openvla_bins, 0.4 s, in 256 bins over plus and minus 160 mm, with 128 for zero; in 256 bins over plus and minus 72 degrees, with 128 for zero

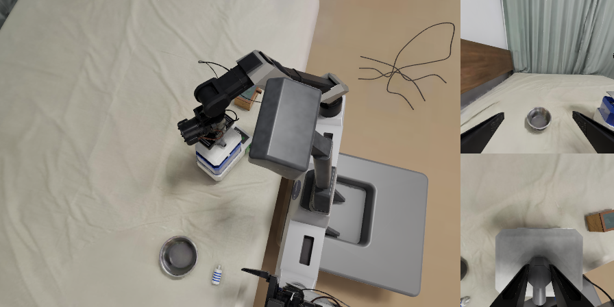R -41 -46 877, 0 29 96, 64 -74 22, 26. L 29 354 689, -92 -16 35, 25 -94 24, 94. Camera 1051, 0 -29 -96

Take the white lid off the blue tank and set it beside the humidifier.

114 71 145 128 128 128 40 128 128 128 128 128 128 255
